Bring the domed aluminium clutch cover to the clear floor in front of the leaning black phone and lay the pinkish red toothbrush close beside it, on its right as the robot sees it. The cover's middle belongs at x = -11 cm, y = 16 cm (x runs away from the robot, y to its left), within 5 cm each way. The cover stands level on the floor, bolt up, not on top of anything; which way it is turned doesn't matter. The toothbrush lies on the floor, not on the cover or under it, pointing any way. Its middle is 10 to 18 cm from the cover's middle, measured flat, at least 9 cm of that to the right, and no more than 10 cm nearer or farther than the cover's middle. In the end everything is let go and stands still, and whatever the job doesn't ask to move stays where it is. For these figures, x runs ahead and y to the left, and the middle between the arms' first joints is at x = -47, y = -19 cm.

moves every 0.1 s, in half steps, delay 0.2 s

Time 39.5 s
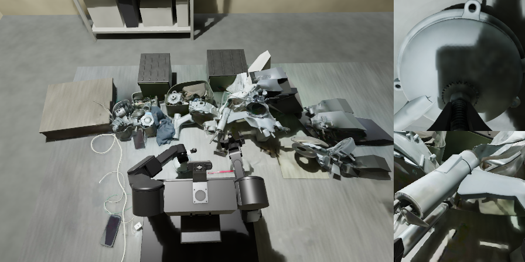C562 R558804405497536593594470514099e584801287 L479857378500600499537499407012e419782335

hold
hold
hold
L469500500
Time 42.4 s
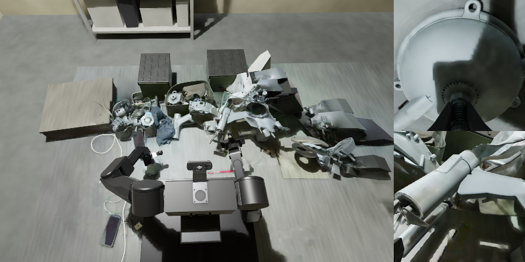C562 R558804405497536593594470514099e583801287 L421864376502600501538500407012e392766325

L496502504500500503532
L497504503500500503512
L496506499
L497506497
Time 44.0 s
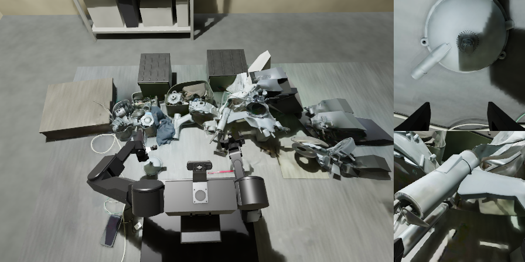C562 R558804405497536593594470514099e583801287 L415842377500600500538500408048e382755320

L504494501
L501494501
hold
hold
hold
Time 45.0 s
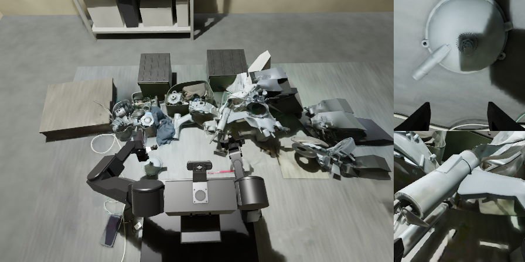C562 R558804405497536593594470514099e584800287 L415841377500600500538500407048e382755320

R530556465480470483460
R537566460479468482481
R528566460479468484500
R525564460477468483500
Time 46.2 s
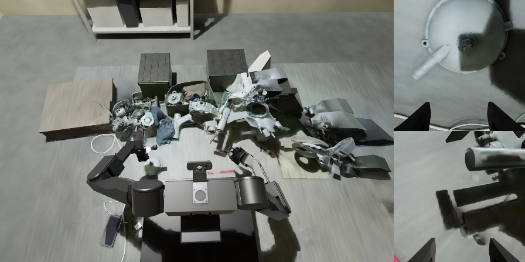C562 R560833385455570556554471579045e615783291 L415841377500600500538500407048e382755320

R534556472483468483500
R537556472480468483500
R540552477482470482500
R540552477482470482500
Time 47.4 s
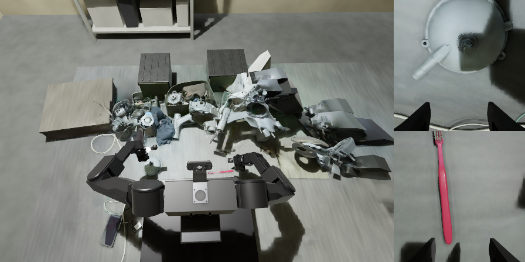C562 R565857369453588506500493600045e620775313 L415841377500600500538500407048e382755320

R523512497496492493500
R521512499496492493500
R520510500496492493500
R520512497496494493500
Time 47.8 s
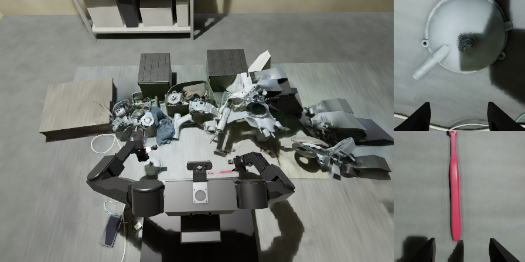C562 R567860367455589500494496600045e619774316 L415841377500600500538500407048e382755320

R516508501499496496500
R510504504
R510500507
R508498508
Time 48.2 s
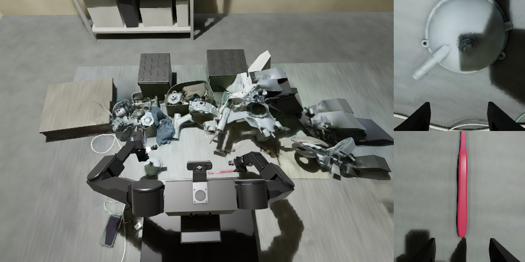C562 R568862366457590496490499599045e619773318 L415841377500600500538500407048e382755320

R507498507
R508498506
R507498507
R507498504
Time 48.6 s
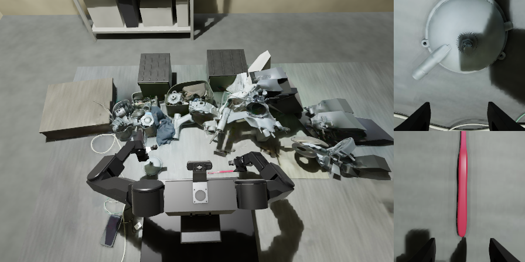C562 R569862366457590496490499599045e619773318 L415841377500600500538500407048e382755320

R506500503
R504500499
hold
hold
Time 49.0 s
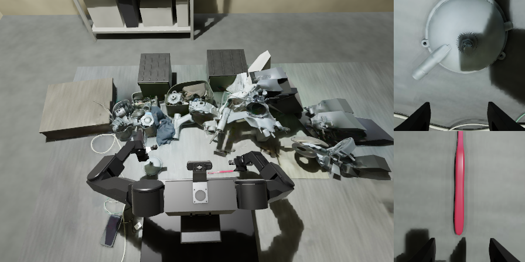C562 R569862367458591497490499599045e619773319 L415841377500600500538500407048e382755320

hold
R494518497500500500491
R487538496500502500491
R486550492497502500495
R473546490
R479538496
R489524500
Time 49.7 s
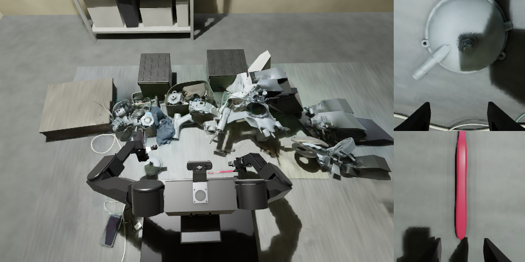C562 R569868366458591497490499600035e616775320 L415841377500600500538500407048e382755320

R492520500
R489518500500502500500
R484518499
R482516499
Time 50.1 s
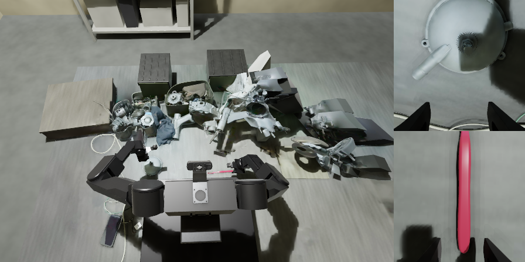C562 R568873366458591497491499600035e614777321 L415841377500600500538500407048e382755320

R486518497
R486518497
R487514499
R487506501
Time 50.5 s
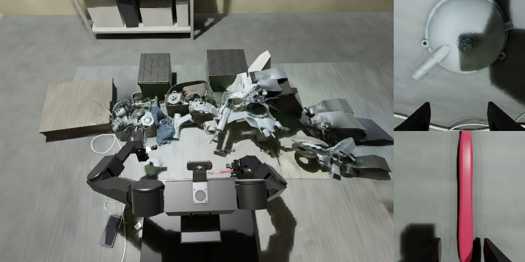C562 R567875365459591497491499600035e612778322 L415841377500600500538500407048e382755320

R490502501
R492500503
R490500501
R490500501
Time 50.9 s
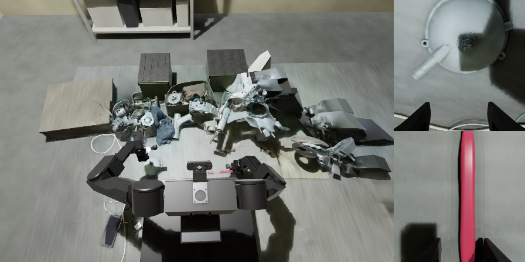C562 R566877365459591497491500600035e611779322 L415841377500600500538500407048e382755320

R490500501
R493500501
hold
hold
hold
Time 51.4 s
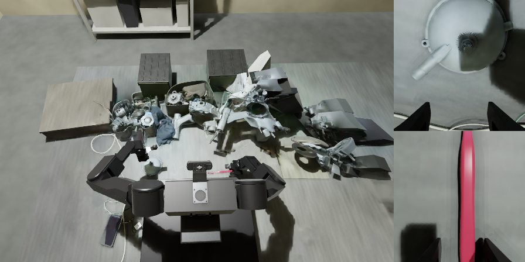C562 R565877365458591497491500600035e610779322 L415841377500600500538500407048e382755320

R500500503500500500465
R499500501500500500465
R500500500500500500479
R500502497500500500491
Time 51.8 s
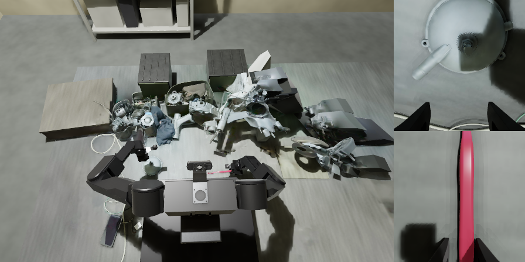C562 R565877365458591497491499600016e610779322 L415841377500600500538500407048e382755320

R500502497500500500491
R500502497500500500491
R500482497
R500462497
R500444500
R513442499
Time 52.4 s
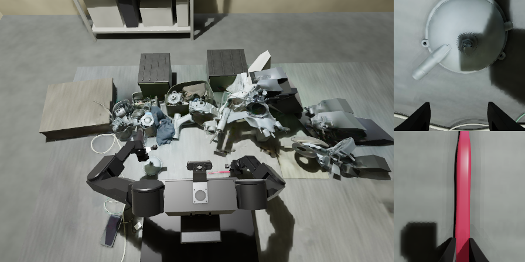C562 R564876365459591496491500600010e611779322 L415841377500600500538500407048e382755320

R520464494
R513484496
R508496492
R508498492
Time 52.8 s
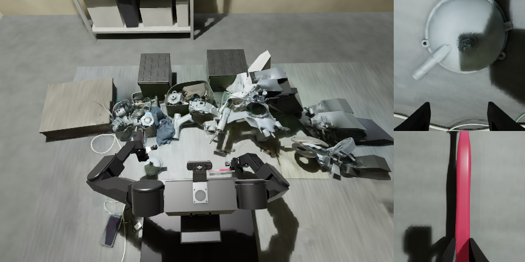C562 R564868366458591497491499600010e614777319 L415841377500600500538500407048e382755320

R508498492
R510498493
R511498494
R511498497
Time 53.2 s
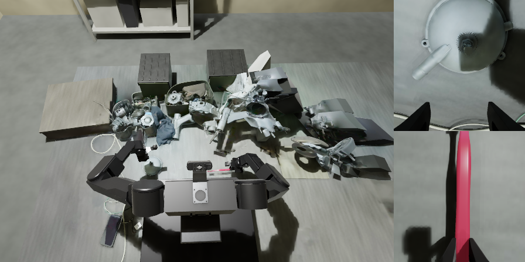C562 R564868366458591497491499600010e614777319 L415841377500600500538500407048e382755320

R504498499
hold
hold
hold
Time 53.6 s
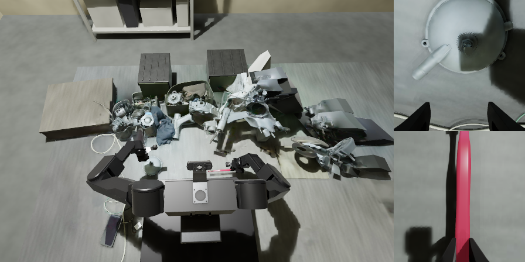C562 R565867365458591497491499600010e615777318 L415841377500600500538500407048e382755320

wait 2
R470500504503496500491
R441500506504492501491
R441498503504494504491
R418498506504492507491
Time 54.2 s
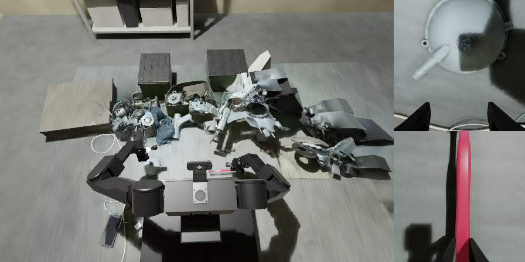C562 R565868365460592497491499600010e615777318 L415841377500600500538500407048e382755320

R415500503506490506491
R402500504506488506491
R419498504506488506491
R424498506507488504491
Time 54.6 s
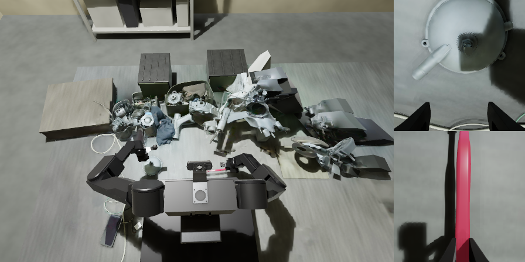C562 R554867366458591498487496599010e611781319 L415841377500600500538500407048e382755320

R425498510507488501491
R402496513507488504491
R412492514508488506491
R421492517510488504491
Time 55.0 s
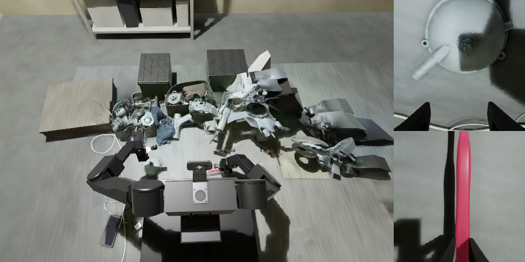C562 R542868365458590498482494598010e605784321 L415841377500600500538500407048e382755320

R425494515510488501491
R408492518508488503491
R415492514506490506491
R422494515507490504491
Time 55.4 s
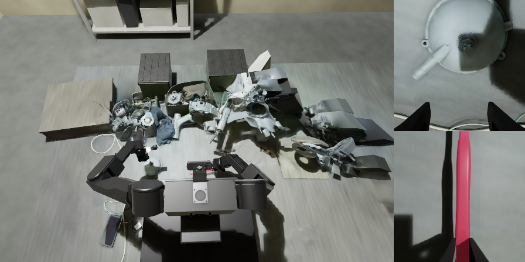C562 R530868366456590499476489596010e598787323 L415841377500600500538500407048e382755320

R431500515508490500491
R417498515508488500491
R421494511506490503491
R424492514507490504491
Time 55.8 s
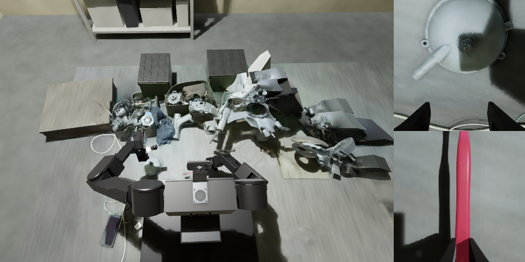C562 R517868367454589500471485594010e590790326 L415841377500600500538500407048e382755320

R431498515508490500491
R417498513508488500491
R421492511506488503491
R425494513507488501491
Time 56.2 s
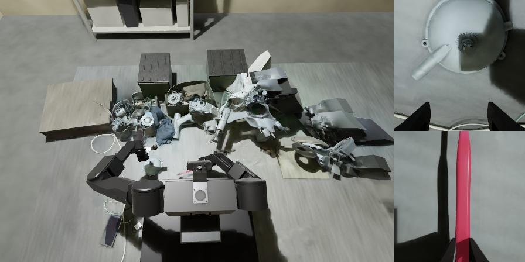C562 R505868368453588501466481592010e582792330 L415841377500600500538500407048e382755320

R431500515510490499491
R414496513507488501491
R424492508506490503491
R429494514507490501491
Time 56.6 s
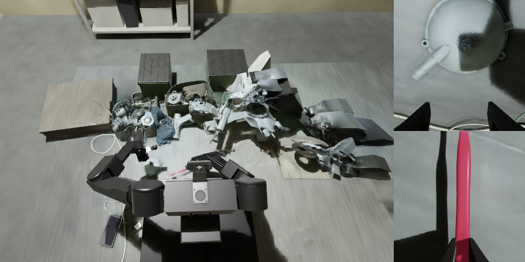C562 R492868369452588501461477589010e573792334 L415841377500600500538500407048e382755320

R432502514510488499491
R421504511510486499491
R418512508507488501491
R435530511506492500491
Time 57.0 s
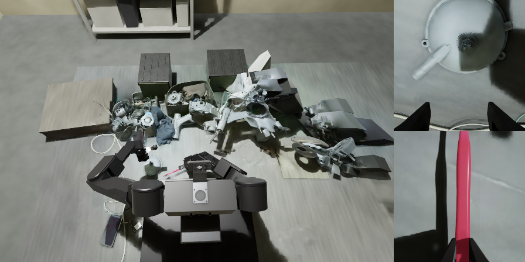C562 R480868370451587502456473586010e562791338 L415841377500600500538500407048e382755320

R473540510504496496491
R496538504501496493491
R501528507
R493518510
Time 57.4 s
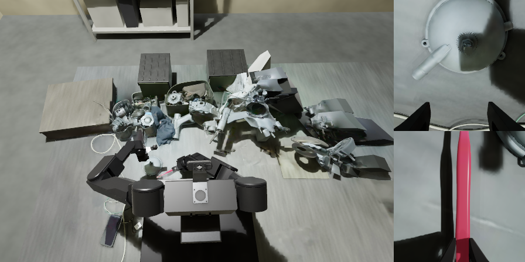C562 R470873371449586502454470584010e550790341 L415841377500600500538500407048e382755320

R484502510504496499522
R486496508504496499522
R490496504503496500518
R490496504
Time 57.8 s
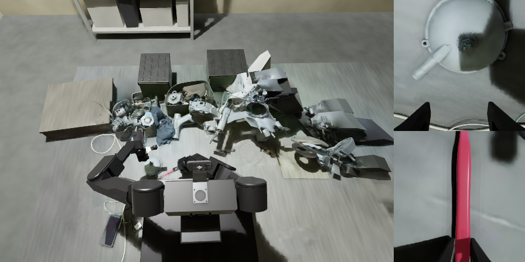C562 R471877371450586502454471584020e548789342 L415841377500600500538500407048e382755320

R492496506
R492498506
R492496506
R494474508
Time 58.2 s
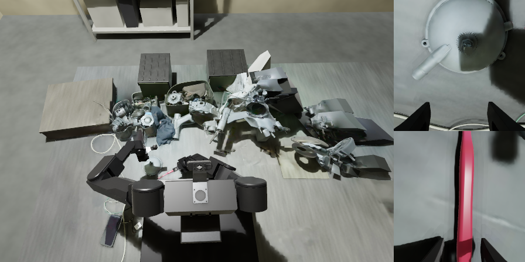C562 R471877371450586502453471583030e548789342 L415841377500600500538500407048e382755320

R503454508
R506424517
R520412525
R521408524e565496509
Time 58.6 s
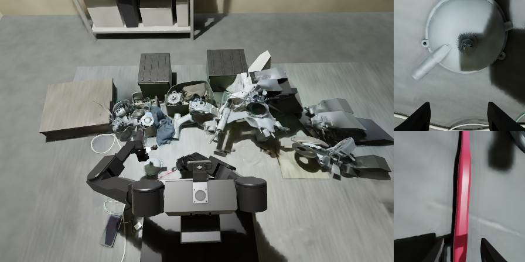C562 R470872370452588500451472582030e550789342 L415841377500600500538500407048e382755320

R513402521503502506500e555494507
R511414523506498503500
R508420525504502507500
R507454518
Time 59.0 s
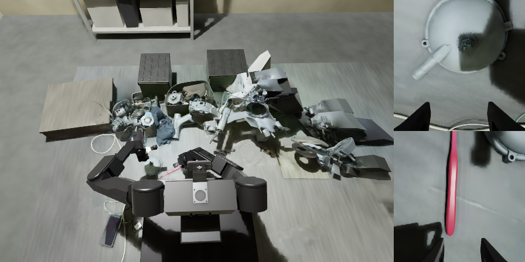C562 R474857372452588500451473583030e559788343 L415841377500600500538500407048e382755320

R508480514
R511496508
R513498507
R513498507
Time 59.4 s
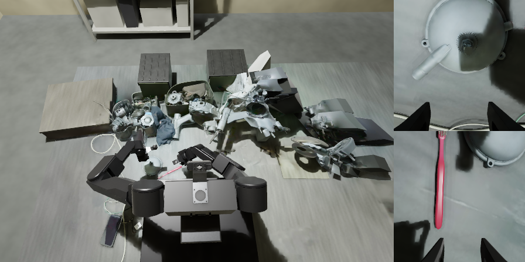C562 R473850374450587501452471583030e561788343 L415841377500600500538500407048e382755320

R510498507
R503498503
hold
hold
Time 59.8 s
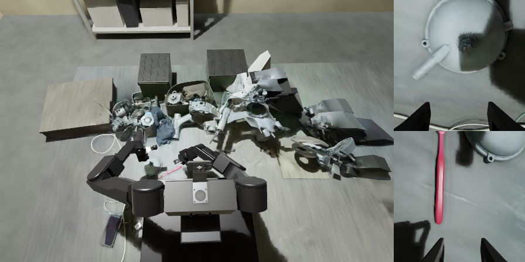C562 R475850375451587502452471583030e562788343 L415841377500600500538500407048e382755320

hold
hold
hold
hold
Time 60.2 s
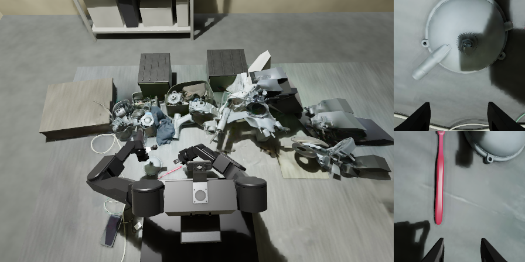C562 R475850375450587502452471583030e562788343 L415841377500600500538500407048e382755320

hold
hold
hold
hold
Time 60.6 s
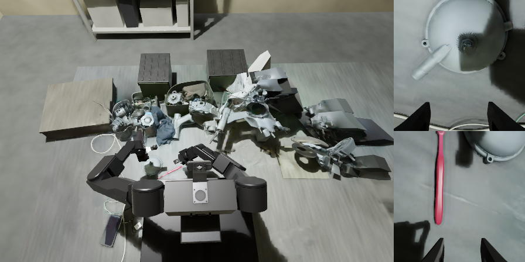C562 R475850375450587502452471583030e562788343 L415841377500600500538500407048e382755320

hold
hold
hold
hold
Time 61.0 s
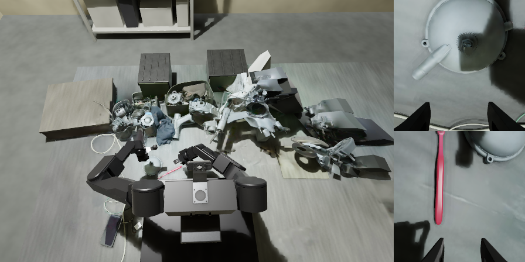C562 R475850375450587502452471583030e562788343 L415841377500600500538500407048e382755320

done
